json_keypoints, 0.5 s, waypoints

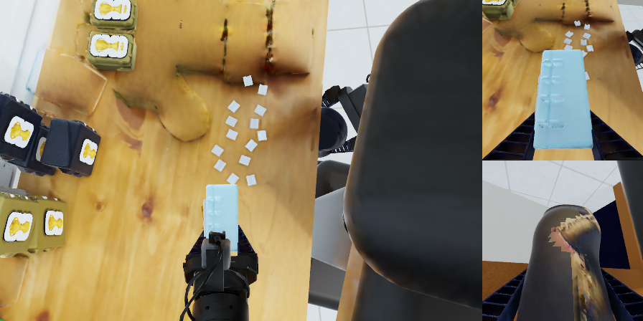R 67 -218 -92, 57 47 -67, -64 77 0, 91. L 229 53 88, 21 -76 -61, -96 -26 0, 57. Camera 197 41 873, 4 -15 -99, -97 -24 0
{"right": {"points": [-1.5, -274.7, -11.4, 102.6, -260.3, -91.8, 30.9, -175.2, -92.3]}, "left": {"points": [203.9, 144.6, 161.4, 191.5, 43.1, 87.8, 265.8, 63.4, 87.6]}}

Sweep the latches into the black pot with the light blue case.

{"right": {"points": [-0.8, -275.4, -11.7, 90.1, -245.3, -92.2, 44.5, -191.4, -92.5]}, "left": {"points": [197.8, 141.7, 136.2, 205.2, 45.5, 62.7, 239.7, 54.8, 62.6]}}
